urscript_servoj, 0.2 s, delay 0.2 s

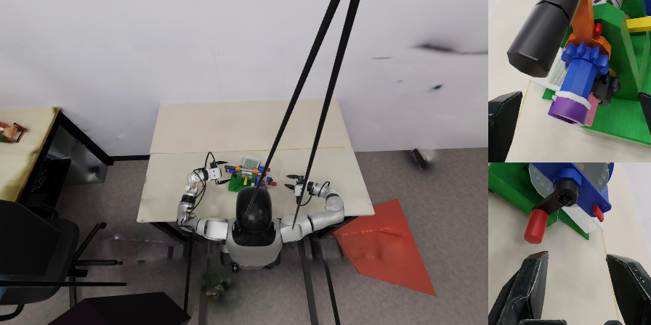R joints -51 -83 82 25 19 -67 7, 283 -176 109, 42 82 -39, 69 -1 73, 41. L joints -26 56 -6 2 -22 -6 -65, 318 129 142, 39 -83 -39, -87 -18 -46, 81. Camera -179 24 1119, 49 2 -87, 1 -100 -1
servoj([-0.8850, -1.4468, 1.4327, 0.4294, 0.3374, -1.1776, 0.1293]) # right
rq_move(126) # right
servoj([-0.4499, 0.9775, -0.0980, 0.0432, -0.3803, -0.1069, -1.1282]) # left
rq_move(2) # left

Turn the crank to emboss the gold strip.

servoj([-0.7996, -1.3756, 1.4211, 0.4479, 0.2772, -1.1310, -0.0090]) # right
rq_move(124) # right
servoj([-0.4499, 0.9777, -0.0980, 0.0428, -0.3786, -0.1055, -1.1270]) # left
rq_move(0) # left
